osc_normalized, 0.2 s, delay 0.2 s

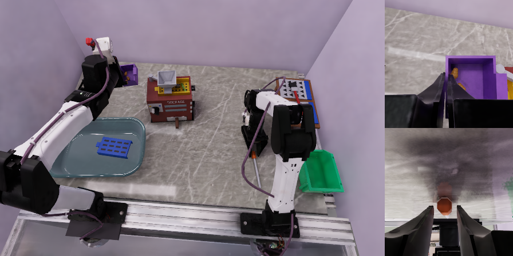R 272 -267 17, -37 -6 -93, 14 -99 1, 29. L 445 264 257, 94 8 -32, 13 -98 12, 3. Camera -104 -37 849, 49 3 -87, 7 -100 1

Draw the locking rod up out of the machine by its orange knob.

[-0.002, 0.000, -0.006, -0.001, 0.007, 0.000, 0.29, -0.011, 0.001, -0.023, 0.010, 0.038, -0.001, 1.00]
